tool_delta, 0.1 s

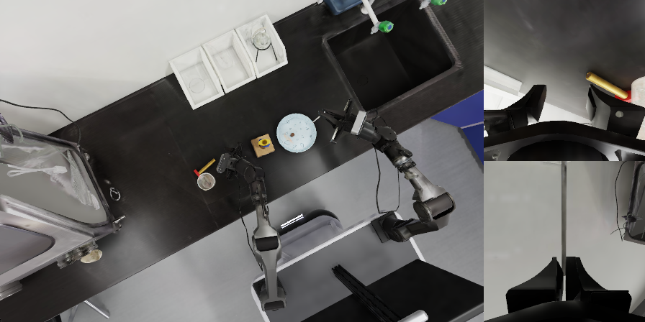R 283 899 251, -91 -1 41, -41 -1 -91, 2. L -75 1174 130, -56 72 42, -35 25 -90, 49. Camera 1237, 0 100 9, 100 0 0

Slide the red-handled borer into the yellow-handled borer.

R500500500500500500498 L483529509482490493499
